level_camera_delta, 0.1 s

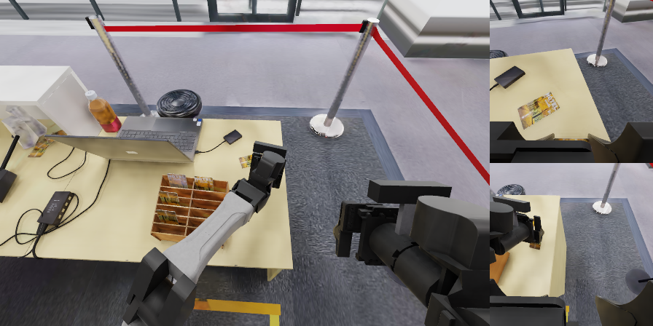R 223 415 109, 4 69 72, 100 -2 -4, 74. L 74 598 364, 23 53 82, 96 0 -27, 51. Camera 644, 0 82 57, 100 0 0

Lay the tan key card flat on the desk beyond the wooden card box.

R500500500500500500500 L504523501498501501495
